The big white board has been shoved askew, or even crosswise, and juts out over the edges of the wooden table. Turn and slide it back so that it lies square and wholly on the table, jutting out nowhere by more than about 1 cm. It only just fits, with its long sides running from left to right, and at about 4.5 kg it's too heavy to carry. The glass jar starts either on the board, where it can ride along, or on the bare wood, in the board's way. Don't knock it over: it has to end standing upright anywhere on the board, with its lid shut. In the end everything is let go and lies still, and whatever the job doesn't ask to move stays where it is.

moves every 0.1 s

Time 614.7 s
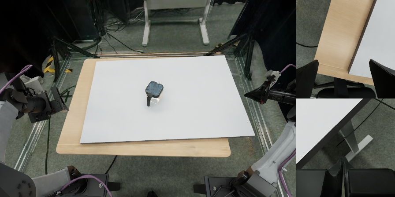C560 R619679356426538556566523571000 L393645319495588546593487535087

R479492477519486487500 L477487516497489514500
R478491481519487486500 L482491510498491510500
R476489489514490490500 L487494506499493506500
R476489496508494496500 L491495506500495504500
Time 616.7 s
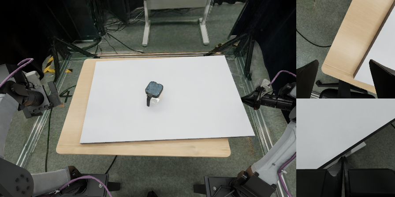C560 R608681349423539551555499584000 L387642322479588542590500544087

R448489498495495515500
R447488497496495515500
R446487497496495515500
R446486497496495515500
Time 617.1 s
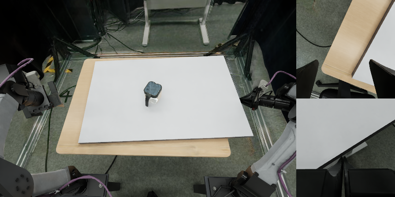C560 R607682349422539550554499584000 L387642322479588542590500544087

R444484496495494515500
R441484495495493515500
R437484494495493516500
R433483494495492516500
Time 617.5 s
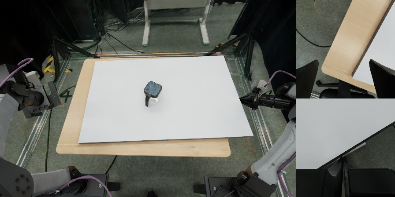C560 R607682349423542549552496585000 L387642322479588542590500544087

R429482494495492517500
R429482494494493519500
R430482494494493521500
R429482494493494524500
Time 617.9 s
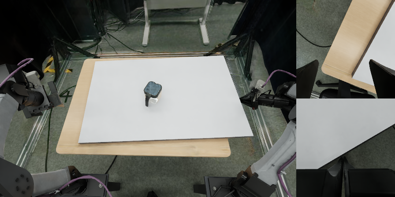C560 R607682349425545548550492586000 L387642322479588542590500544087

R430482494493494524500
R430482494493494524500
R428481494494494523500
R432481495496495521500
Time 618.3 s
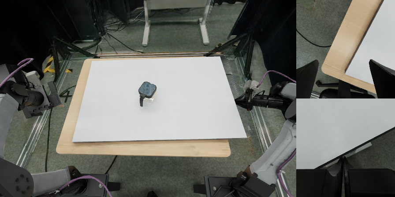C560 R598683347420543542547499588000 L387642322479588542590500544087

R440478495497496519500
R445476496498496516500
R447475496499495515500
R446474496499495515500
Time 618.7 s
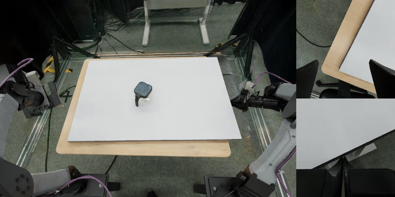C560 R593683346419543540545501589000 L387642322479588542590500544087

R444474496499495515500
R443473495499494515500
R442473495499494515500
R443473495499494516500
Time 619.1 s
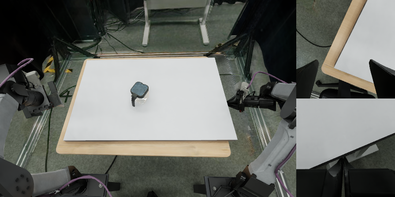C560 R588684345418545536540501591000 L387642322479588542590500544087

R444472494499495516500
R444472494499495516500
R445471494499495516500
R445471494499495516500
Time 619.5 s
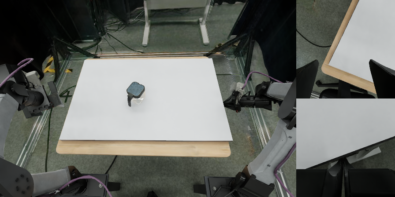C560 R583684344417546532537501593000 L387642322479588542590500544087

R446471494500495516500
R449471494500496517500
R448471494499496518500
R448470494499497520500
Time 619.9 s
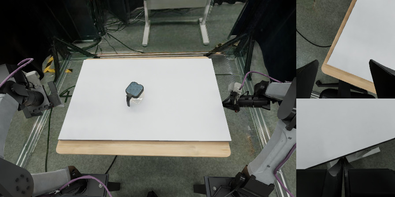C560 R583684343419549532536499593000 L387642322479588542590500544087

R448471494499496520500
R449471494499496520500
R449470494499496520500
R462473496499498517500
R473476498499499514500
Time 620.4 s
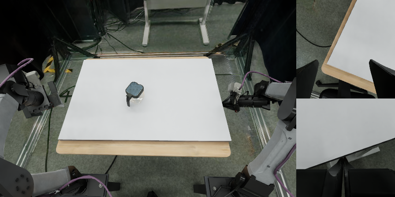C560 R583684343419549532536499593000 L387642322479588542590500544087

R481478499500500512500
R487480501501501510500
R488481502502502509500
R493482502502502508500
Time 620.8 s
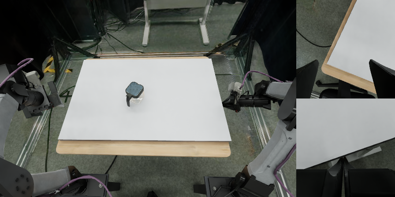C560 R583683343419549531536501593000 L387642322479588542590500544087

R496482502501502507500
R499483502502502506500
R501485502502501505500
R502488500502501504500
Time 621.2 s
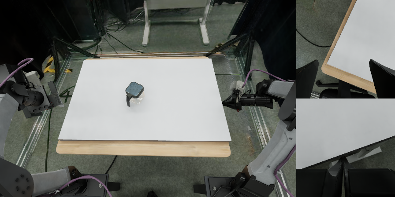C560 R584680343418547532537501593000 L387642322479588542590500544087

R504490501502501503500
R504493499
R501495499500501502500
R499497498
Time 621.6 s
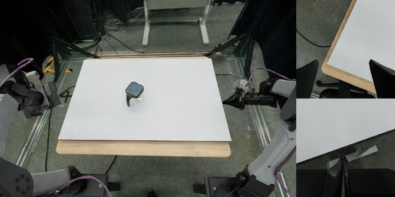C560 R586679344418547533537499593000 L387642322479588542590500544087

R496498497499501503500
R496498497499501503500
R496498497499501503500
R496498497499500503500
R496499497499500503500
R496499497
R497499498
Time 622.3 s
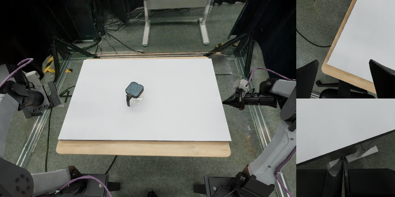C560 R586678344418546533537500593000 L387642322479588542590500544087

R497499498
R498500498
R499501498
R499501498
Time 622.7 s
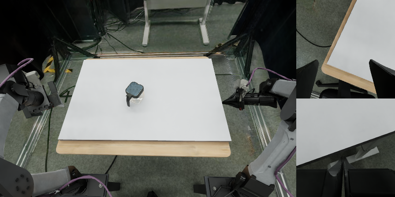C560 R586678344417545533537500593000 L387642322479588542590500544087

R499502499
R499502499
R499502499
R499502499
R499502499
R499502499
R499502499
R508493498
R517484498
R527474501502501498514
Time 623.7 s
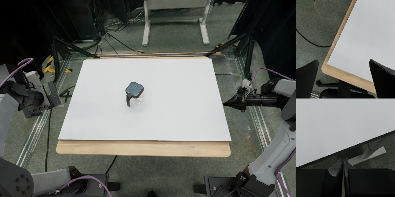C560 R586676341416544531538507592000 L387642322479588542590500544087

R533468506506502495506
R528469504503507493517
R524468502500513491512
R519463498496517491527
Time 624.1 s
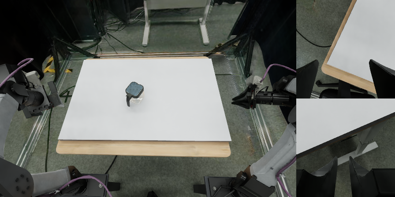C560 R595669342421546539546503589023 L387642322479588542590500544087

R515458492491521494518
R514462489488523496527
R513466487486524497517
R513467486485524498526
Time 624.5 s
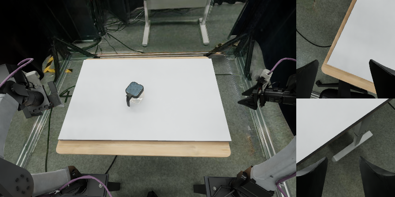C560 R598659340431553550561505579053 L387642322479588542590500544087

R514467486486525497518
R515468488487525496526
R515469488488524496517
R512478491491518497509
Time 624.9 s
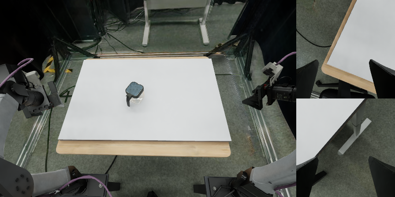C560 R601649336445561557578512562086 L387642322479588542590500544087

R509487494494512498500
R507493497497507498500
R506494498499505497500
R505493499500504497500
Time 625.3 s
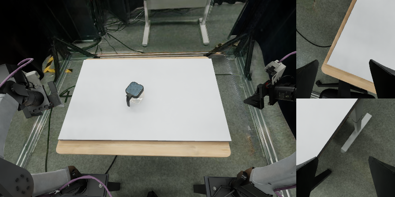C560 R602648335448564557581516556086 L387642322479588542590500544087

R505493499500503496500
R505492500501502497500
R503494501501501497500
R502496501
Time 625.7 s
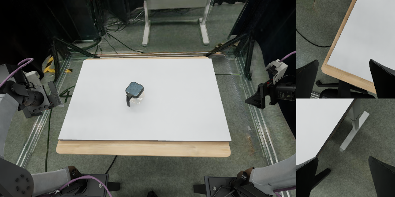C560 R603647334451565558583514554086 L387642322479588542590500544087

R501497501
R500498501
R500499502
R500499502
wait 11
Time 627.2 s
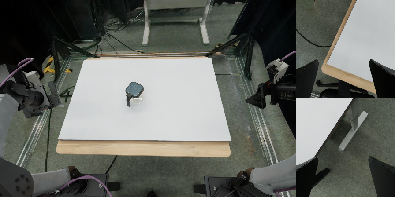C560 R603646335452565559583513554086 L387642322479588542590500544087

hold
hold
hold
hold
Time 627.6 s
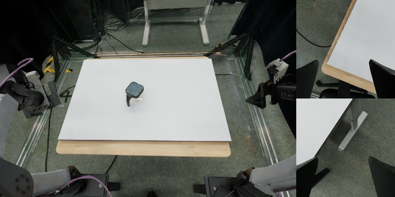C560 R604646335452565559583512554086 L387642322479588542590500544087

hold
hold
hold
hold
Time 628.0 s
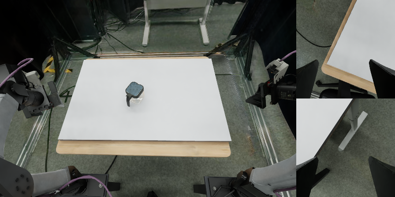C560 R604646335452565559583512554086 L387642322479588542590500544087

done
